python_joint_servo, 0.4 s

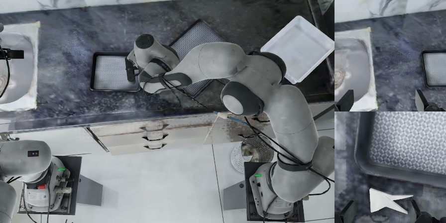R joints 39 48 13 -93 -13 137 -43, 429 59 12, -3 -2 -100, 98 18 -3, 79. L joints 7 -64 5 -163 -2 128 12, 349 518 406, 49 -1 -87, -2 -100 0, 89. Camera -148 -22 1326, 32 0 -95, 3 -100 1
right.servo_j([0.684, 0.832, 0.223, -1.615, -0.229, 2.387, -0.756])
right.gripper.move(0.079)
left.servo_j([0.125, -1.118, 0.082, -2.851, -0.029, 2.229, 0.202])
left.gripper.move(0.089)

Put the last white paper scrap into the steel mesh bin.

right.servo_j([0.691, 0.845, 0.216, -1.606, -0.250, 2.418, -0.749])
